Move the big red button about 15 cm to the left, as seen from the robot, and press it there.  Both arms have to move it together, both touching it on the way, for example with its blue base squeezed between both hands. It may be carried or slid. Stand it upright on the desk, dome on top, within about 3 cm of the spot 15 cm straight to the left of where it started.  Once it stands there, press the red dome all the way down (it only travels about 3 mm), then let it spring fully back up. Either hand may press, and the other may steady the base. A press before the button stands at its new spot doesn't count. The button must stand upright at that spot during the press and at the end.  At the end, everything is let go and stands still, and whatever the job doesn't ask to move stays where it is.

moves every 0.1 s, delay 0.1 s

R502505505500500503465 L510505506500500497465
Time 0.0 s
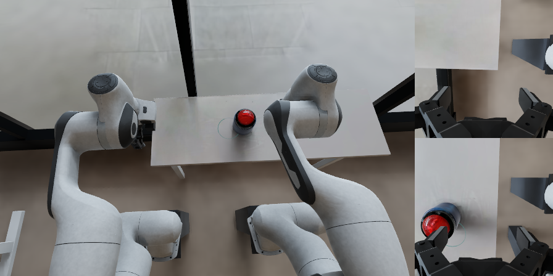C570 R562697327498600500505500400085e569631208 L436695320500600501505501400085e443631200

R504510511500500505465 L520510511500500495465
R506515516499500507469 L529515517500500493469
R505516517499500508478 L530515518501500492478
R503514517500500508487 L530514517501500492487
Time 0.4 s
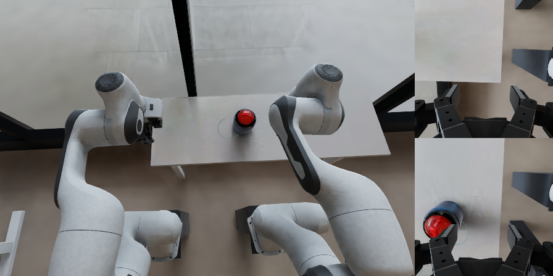C570 R564701331491600499504500400058e570629211 L445699324507600501505501400059e442630204

R502507511500499505500 L517509510500500495500
R502508510500499505500 L519510511500500495500
R502510513500500506500 L524510514501499493500
R505516517500500508500 L531515517501500492500
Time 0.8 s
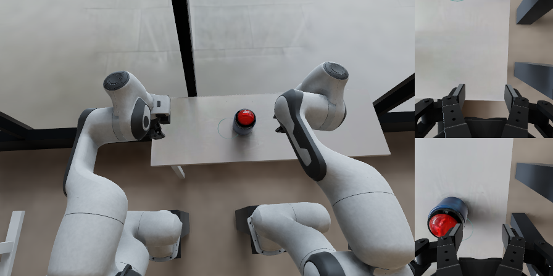C570 R565705336482598499505500400050e571627217 L454703329516599502505501400050e441628209

R503511511499500505500 L519511511500500496500
R501508510499500505500 L518509511500500495500
R501509512500500506500 L523510513500500493500
R504516516500499508500 L531517517500500492500
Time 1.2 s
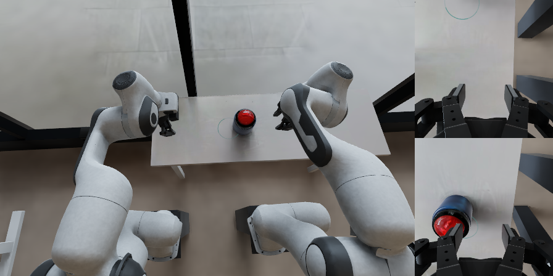C570 R567711341473596499505500400050e573625225 L465708335526596502505501400050e440625215

R503512512500499505500 L519512512500500496500
R501508510500500505500 L518508511501500495500
R501509512500500506500 L523508512501500493500
R504517516499500508500 L531517516501501492500
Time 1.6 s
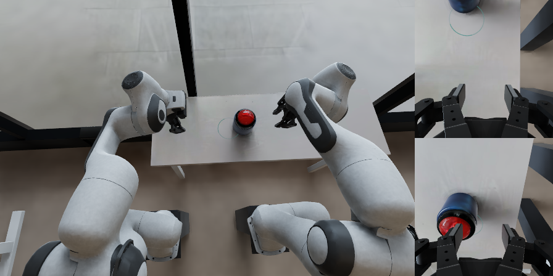C570 R568715345466594499505500400050e573624231 L472712339533594502506500400050e440624222

R503513512499500505500 L519513512500500495500
R500509511500500505500 L517509511501500495500
R500509511501500506500 L522509512501500493500
R503518515500500508500 L531518516500500492500
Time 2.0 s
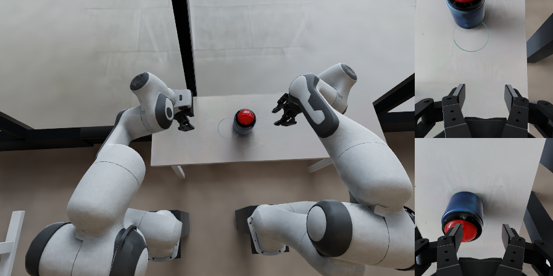C570 R569721350457590498505500400050e574623241 L483718344542591503505501400050e440622230

R502513511499499504500 L519514512500500495500
R499510510500499505500 L517509512501500495500
R499510510500500506500 L522510511501500493500
R503519513499500508500 L531519515500501492500
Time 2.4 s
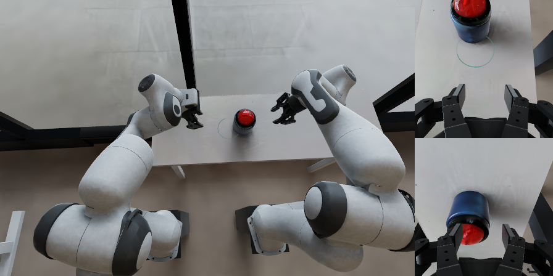C570 R569726354450586498505501400050e574623250 L492723348550587503506500400050e442622239

R502514510499499505500 L519515512500500495500
R497509510500500505500 L517510511501500495500
R497510508500500506500 L521510510501500493500
R499520510500500508500 L530521514501500492500
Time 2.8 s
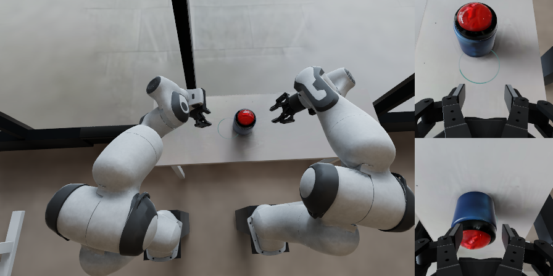C570 R569732358443582497505500400050e573624259 L501729352557582503505500400050e445623248

R501515509499500505500 L519516512501500495500
R498511507500500505500 L516512509501500495500
R496508505500499506500 L516510507500500494500
R497515505500500506500 L520517508500500494500
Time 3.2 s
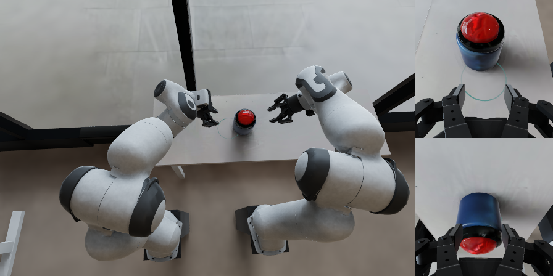C570 R568738360436577497505500400050e573626267 L509736356564577503506500400050e448625257

R499515506499500504500 L518517509501500495500
R497506505500500503500 L512508506501500496500
R497504502500500503500 L508506503
R498506501 L507507503500500498500
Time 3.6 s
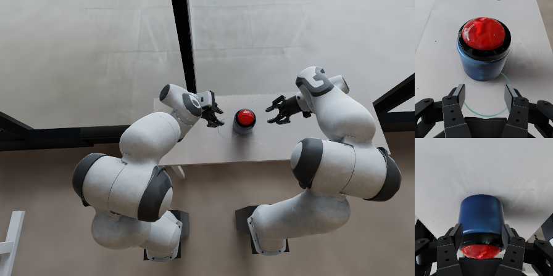C570 R568742362433574497505500400050e572627273 L514741358567574503505499400050e451627263

R498506501500500502500 L507507503
R498504501500500502500 L506508502501500498500
R498504501 L505506502501500498500
R499504501500499502500 L506506502
